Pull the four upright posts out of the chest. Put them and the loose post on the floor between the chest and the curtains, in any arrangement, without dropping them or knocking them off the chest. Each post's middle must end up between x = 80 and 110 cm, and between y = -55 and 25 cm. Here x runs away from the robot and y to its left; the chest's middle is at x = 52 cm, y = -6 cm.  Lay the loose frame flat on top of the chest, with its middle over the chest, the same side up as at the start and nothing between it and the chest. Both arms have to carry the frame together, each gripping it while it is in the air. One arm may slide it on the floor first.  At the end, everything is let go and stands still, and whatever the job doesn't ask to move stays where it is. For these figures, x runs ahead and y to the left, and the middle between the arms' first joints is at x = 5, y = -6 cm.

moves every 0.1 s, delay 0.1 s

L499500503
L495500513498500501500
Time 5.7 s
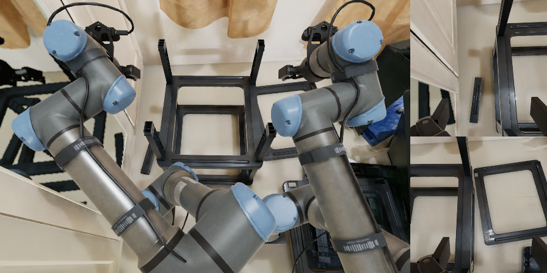C562 R569649382501587549600500499087 L428649384498587549600503498088

L491501529495500502500
L490503548493500504500
L494508566492500505500
L502515583493500507500
L515524595494500508500
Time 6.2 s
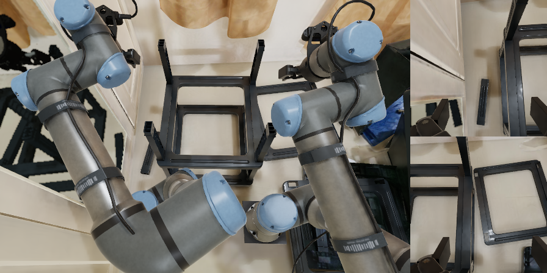C562 R569649382501587549600500499087 L425650403493591541600508498088

L530532601496500510500
L545538599498499510500
L555541590500499510500
L559541576501499508500
L552534557501500506500
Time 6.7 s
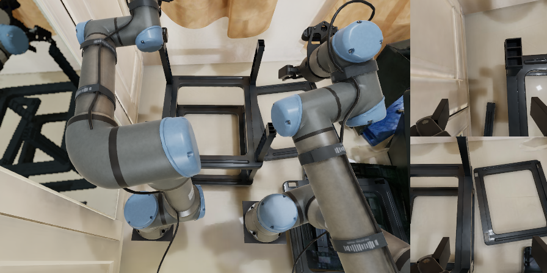C562 R569649382501587549600500499087 L442666445479591537597523498088

L536523535501500504500
L517510515
L505503504
hold
hold
